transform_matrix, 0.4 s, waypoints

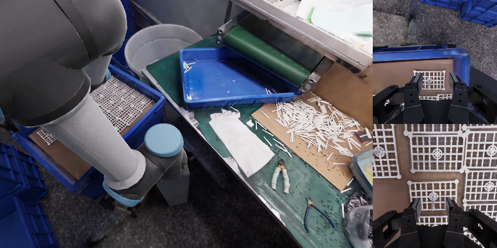R -97 32 33, -6 1 -100, 99 -10 -6, 39. L -233 146 131, -5 3 -100, 8 100 3, 42. Camera -168 -582 729, 43 26 -87, 54 -84 1
right matrix: 0.104 0.993 -0.057 -0.097 0.995 -0.104 0.008 0.032 0.002 -0.057 -0.998 0.033; gripper: 0.039
left matrix: -0.995 0.082 -0.054 -0.233 0.080 0.996 0.033 0.146 0.057 0.029 -0.998 0.131; gripper: 0.042

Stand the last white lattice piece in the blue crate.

right matrix: 0.105 0.993 -0.054 -0.095 0.994 -0.104 0.011 0.033 0.006 -0.055 -0.998 0.059; gripper: 0.043
left matrix: -0.995 0.081 -0.053 -0.233 0.080 0.996 0.034 0.146 0.056 0.029 -0.998 0.131
